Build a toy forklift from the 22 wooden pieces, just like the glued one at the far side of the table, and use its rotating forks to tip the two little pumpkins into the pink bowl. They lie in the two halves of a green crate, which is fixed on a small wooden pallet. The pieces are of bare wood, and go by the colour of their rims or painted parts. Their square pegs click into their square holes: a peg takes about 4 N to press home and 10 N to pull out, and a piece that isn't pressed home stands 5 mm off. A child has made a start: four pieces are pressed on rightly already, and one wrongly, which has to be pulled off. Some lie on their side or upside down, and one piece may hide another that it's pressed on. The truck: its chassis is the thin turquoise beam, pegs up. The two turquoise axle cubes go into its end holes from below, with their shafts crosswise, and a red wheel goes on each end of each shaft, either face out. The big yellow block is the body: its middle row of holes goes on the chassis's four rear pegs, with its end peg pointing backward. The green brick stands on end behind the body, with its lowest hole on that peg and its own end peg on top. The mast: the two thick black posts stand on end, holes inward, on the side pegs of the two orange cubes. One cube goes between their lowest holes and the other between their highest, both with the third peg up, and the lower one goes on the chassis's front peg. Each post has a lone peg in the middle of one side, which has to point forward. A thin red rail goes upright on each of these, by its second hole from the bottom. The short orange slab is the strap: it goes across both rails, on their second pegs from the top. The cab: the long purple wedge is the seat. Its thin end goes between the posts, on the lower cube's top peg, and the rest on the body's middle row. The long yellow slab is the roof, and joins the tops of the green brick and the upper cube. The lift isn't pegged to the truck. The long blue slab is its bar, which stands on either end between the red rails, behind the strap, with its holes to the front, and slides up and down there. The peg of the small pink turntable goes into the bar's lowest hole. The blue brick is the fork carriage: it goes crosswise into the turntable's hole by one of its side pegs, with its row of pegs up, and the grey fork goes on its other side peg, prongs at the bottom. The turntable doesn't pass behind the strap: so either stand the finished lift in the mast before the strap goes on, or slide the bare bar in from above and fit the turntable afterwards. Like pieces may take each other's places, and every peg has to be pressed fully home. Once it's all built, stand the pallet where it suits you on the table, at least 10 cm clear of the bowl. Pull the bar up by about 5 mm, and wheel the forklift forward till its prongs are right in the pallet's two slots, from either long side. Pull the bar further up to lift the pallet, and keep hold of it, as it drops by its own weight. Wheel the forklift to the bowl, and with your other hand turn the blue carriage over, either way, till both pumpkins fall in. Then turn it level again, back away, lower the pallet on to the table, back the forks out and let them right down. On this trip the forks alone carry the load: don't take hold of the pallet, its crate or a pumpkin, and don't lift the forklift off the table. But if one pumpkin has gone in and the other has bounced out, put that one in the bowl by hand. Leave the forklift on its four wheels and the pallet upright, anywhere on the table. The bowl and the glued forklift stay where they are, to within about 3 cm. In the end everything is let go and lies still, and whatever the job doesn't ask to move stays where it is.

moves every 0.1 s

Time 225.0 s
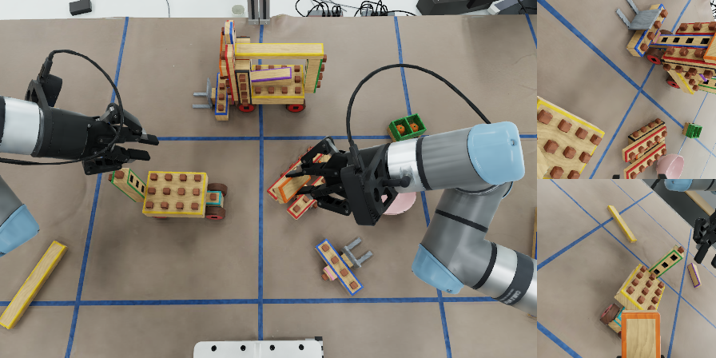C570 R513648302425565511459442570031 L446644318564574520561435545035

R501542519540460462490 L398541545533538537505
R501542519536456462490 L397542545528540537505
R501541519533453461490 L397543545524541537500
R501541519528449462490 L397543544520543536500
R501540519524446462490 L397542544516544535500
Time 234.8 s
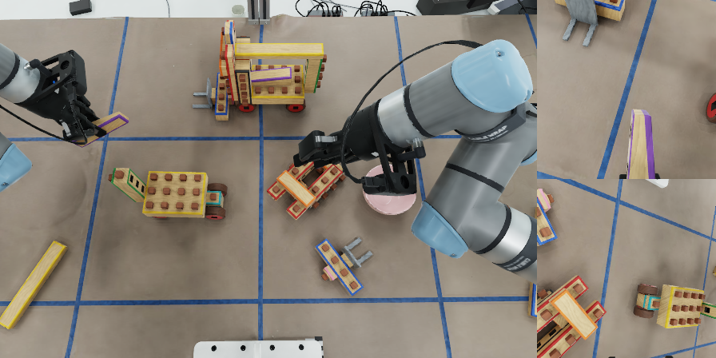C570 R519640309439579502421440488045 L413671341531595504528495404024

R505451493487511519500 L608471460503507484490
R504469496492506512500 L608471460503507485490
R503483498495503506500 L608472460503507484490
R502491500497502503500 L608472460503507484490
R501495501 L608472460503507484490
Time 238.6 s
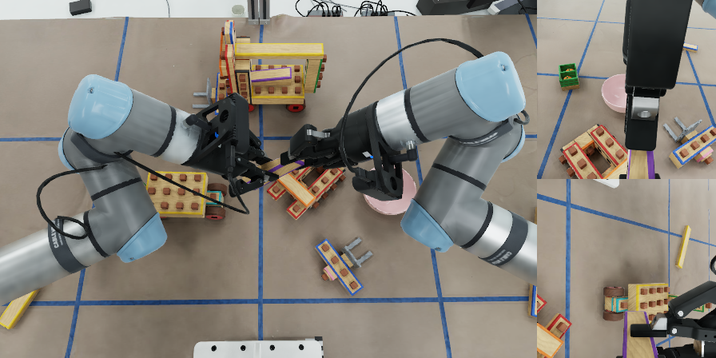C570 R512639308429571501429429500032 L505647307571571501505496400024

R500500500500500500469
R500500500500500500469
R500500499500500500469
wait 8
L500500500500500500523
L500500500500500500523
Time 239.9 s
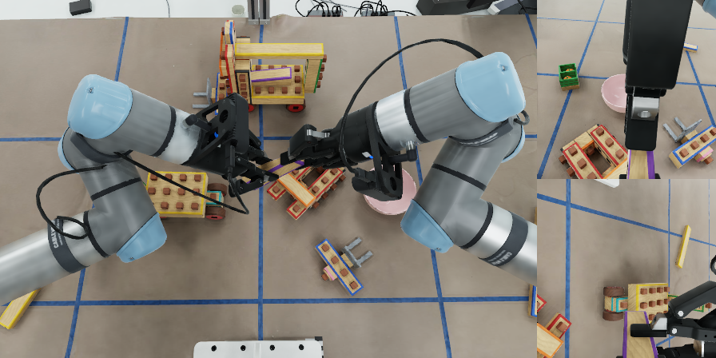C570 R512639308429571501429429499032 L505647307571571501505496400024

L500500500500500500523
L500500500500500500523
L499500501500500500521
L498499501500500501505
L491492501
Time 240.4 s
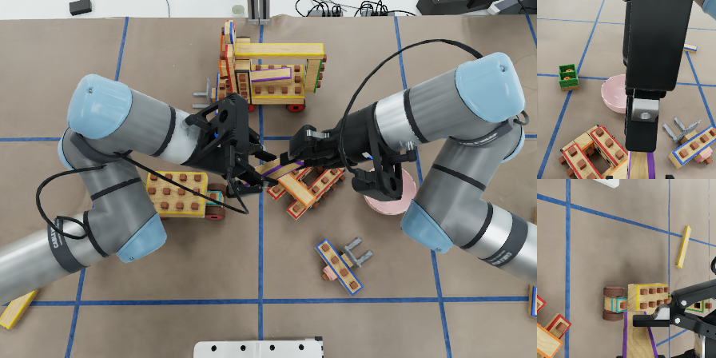C570 R512639308429571501429429499032 L505647307571570500505496400047

L483485501
R500500500496502500490 L469475501502501494500
R500500500493505501490 L456468502504503488500
R501500501482515502490 L457471502504504485500
R501501502471525503490 L462476502505505485500
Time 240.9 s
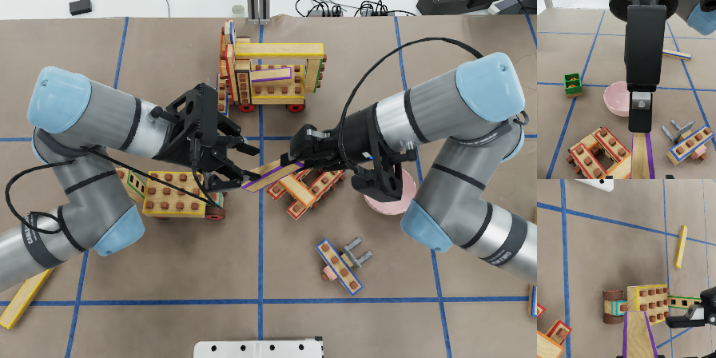C570 R512639308429571500429429504032 L498641308575566501503497400047

R502501502458537504490 L473484501504504489500
R502502502447546505490 L483492501502502493500
R502502501439553506490 L490497501501501496500
R503502501434557507490 L494499501
R503502501434557507490 L497501501
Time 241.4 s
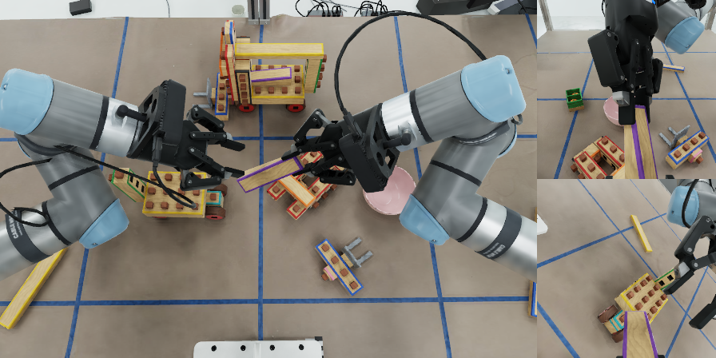C570 R512639307425566498447443562032 L492636308581559500500500400047

R503503501434557507490 L498501501
R503503501442550506490 L499502501
R503503501450543506490
R502503500464531504490
R501503501477520503490
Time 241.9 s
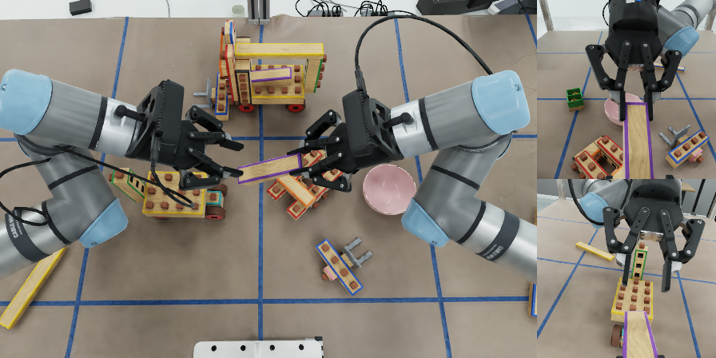C570 R513640307420560500493492599032 L491637308581559500500500400047

R501502501487511501490
R500502501494505501490
R500502501497502500490
hold
hold
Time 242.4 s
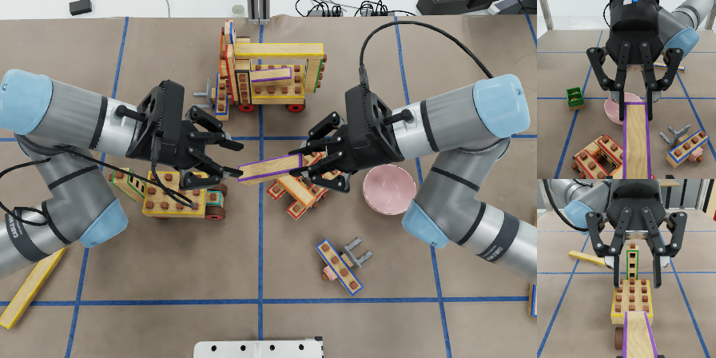C570 R513640308420560500500500600032 L491637308581559500500500400047

hold
hold
hold
hold
hold
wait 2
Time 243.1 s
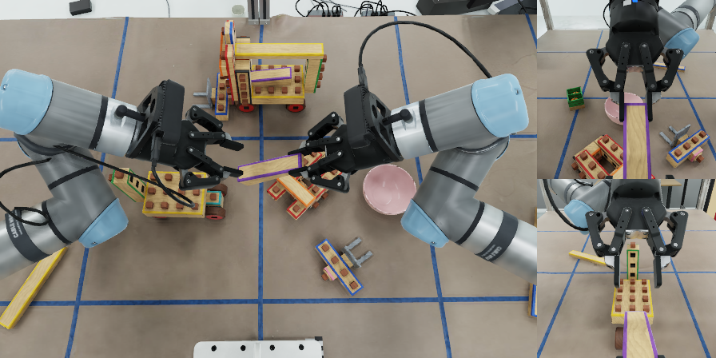C570 R513640308420560500500500600032 L491637308581559500500500400047

L506503499
L511508499
L521516499500500499500
L529524500
L531525500
L530524500
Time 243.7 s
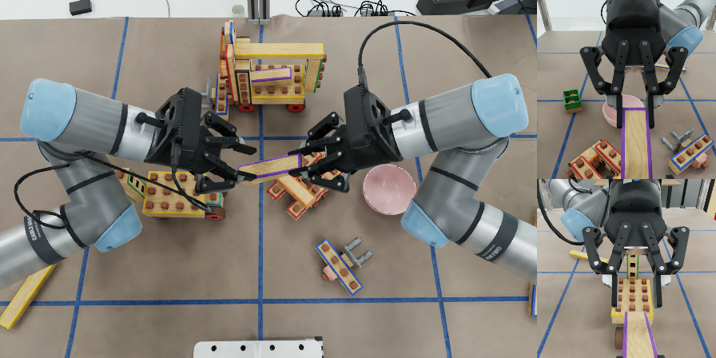C570 R513640308420560500500500600032 L497641308582558500500500400047

L522519500
L515513501
L508508501
L504505501
L502503501
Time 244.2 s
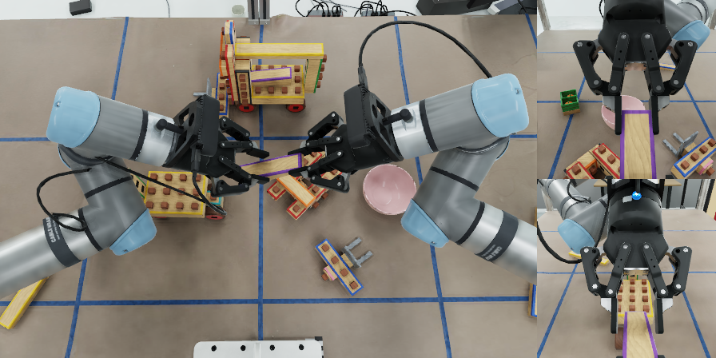C570 R513640308420560500500500600032 L502644308582558500500500400047

L501503500
L500502500500500500460
L500502500500500500460
L499501500500500500460
hold
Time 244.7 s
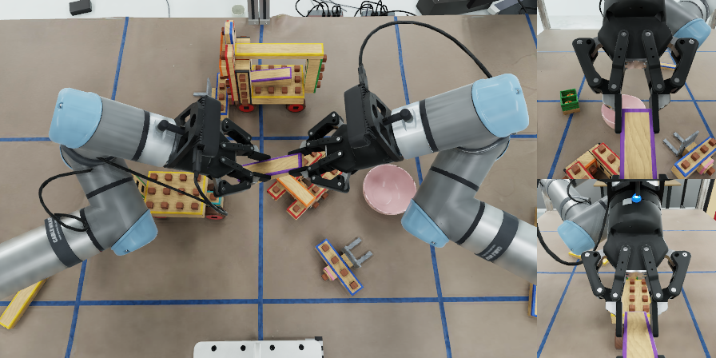C570 R513640308420560500500500600032 L502645308582558500500500400034

L499500500500500500464
L499499500500500500468
L499499500500500500469
L499499500500500500469
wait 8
R500500500500500500514
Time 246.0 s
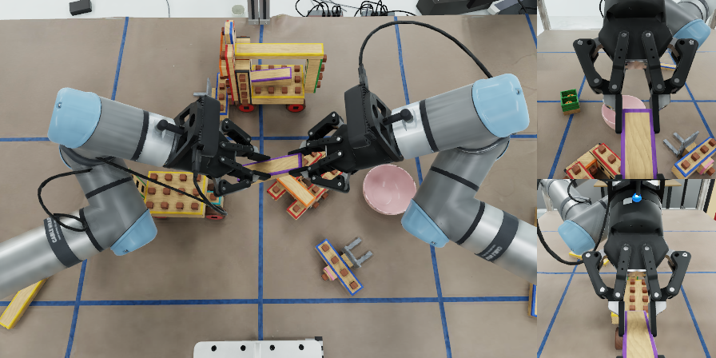C570 R513640308420560500500500600032 L502645308582558500500501400031

R500500500500500500512
R500500500500500500512
R500500500500500500512
R504497500500500500512
R508494500
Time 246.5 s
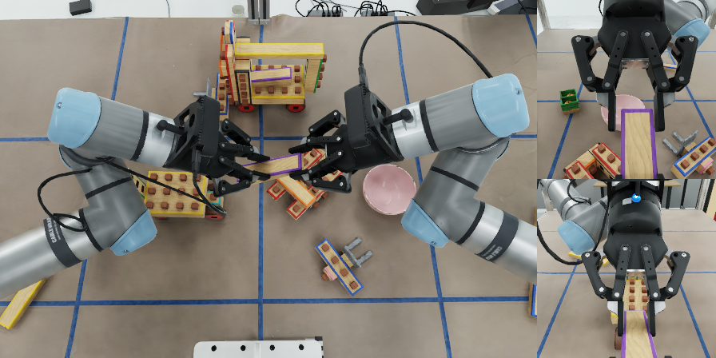C570 R513640308420560500500500600044 L502645308582558500500500400031

R519487500500502500500
R528481500499503500500
R527490501498514499500 L493499501500500503490
R524500502497523499500 L486498500500499507490
R518518504495541498500 L468495500499499516490
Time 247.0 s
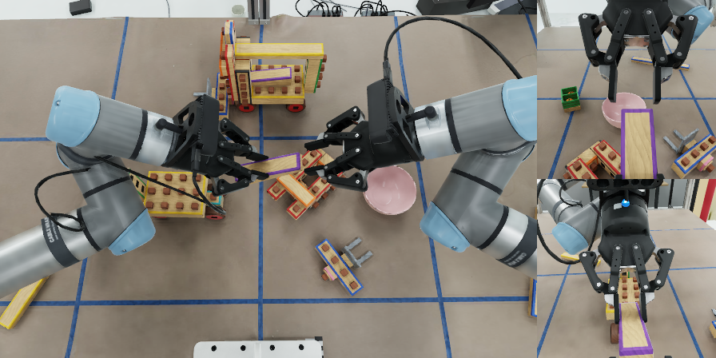C570 R520637309420560507510501600044 L501645308580560501500500400031

R513534503493555498500 L452493499498498524490
R511545504492567497500 L434490498498497533490
R512552504491575497500 L421487498497496539490
R513555504491580497500 L411485497497496543490
R515556503491582496500 L405484496496496545490
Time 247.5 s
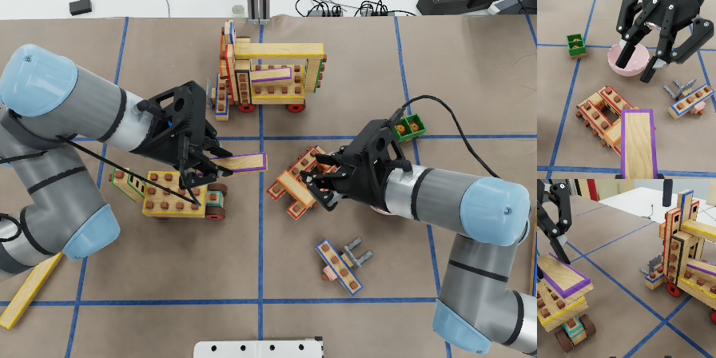C570 R523651311444566550571508570044 L482642308556583502504499400031

R515556501492583496500 L402483495496496547490
R513555500493583496500 L399482495496496548490
R512554499493583496500 L399480495496496548490
R512554498493584496500 L397479495496496549490
R512554498493582496500 L402479495496496547490
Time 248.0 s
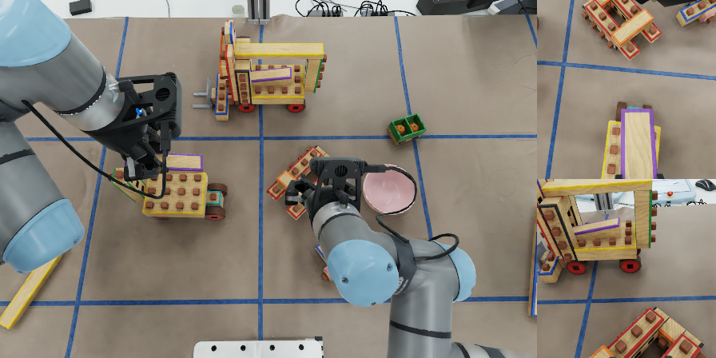C570 R526668312498574568600507495044 L454638308511599500510499400031

R512552498493581495500 L408480495497496544490
R510543497494570496500 L426483495497497536490
R509533498496558496500 L442486496498498528490
R507519498498540497500 L462490497498499518490
R504511498499524498500 L478493498499500511490
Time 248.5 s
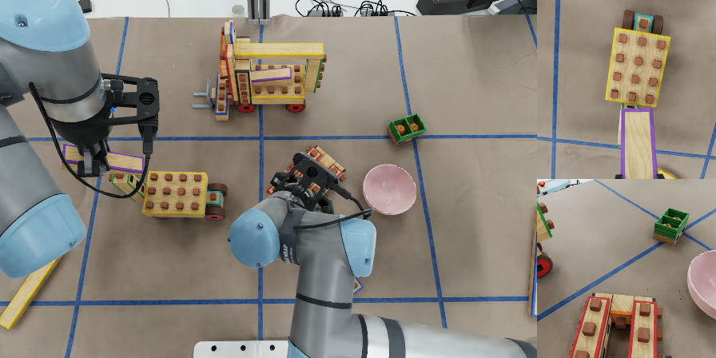C570 R529680312539577551578502438044 L433634307477597497513500401031

R502505499499513499500 L489496498499500506490
R501503499500507499500 L496498499
R500501500500503499500
hold
hold
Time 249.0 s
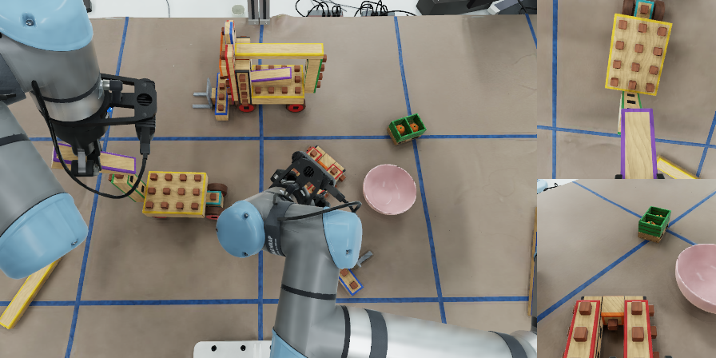C570 R529681312546576546571501429044 L430633306472596496514500401031

hold
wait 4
R504505503
R507511506
R513521512500500501500
R519529517
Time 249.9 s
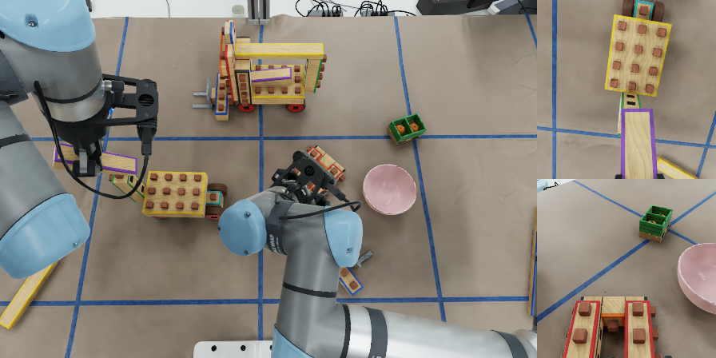C570 R530683313545576546571501429044 L430633306472596496513500401031

R519531518
R519530517
R515523513
R511516509
R507510505
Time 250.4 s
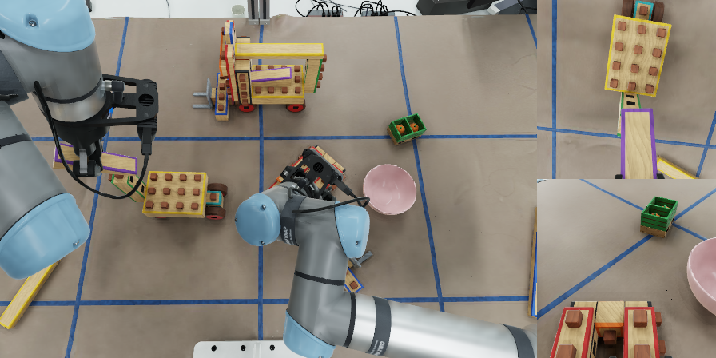C570 R534690317545576546571501429044 L430633306472596496513500401031

R504506503
R503503501
R502502500
hold
hold
